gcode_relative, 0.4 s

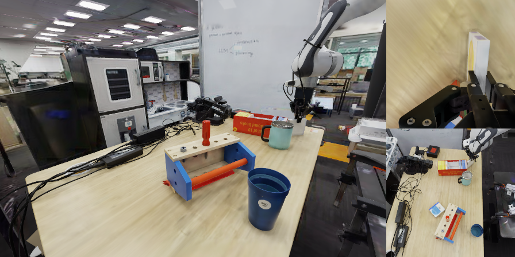R 406 -365 88, 0 0 -100, -76 65 0, 14. Camera 313 604 342, 60 -72 -34, -77 -64 -1

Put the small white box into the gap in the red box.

G91 G1 X-5.9 Y-0.8 Z70.5 A0.0 B0.0 C0.0 S0.0
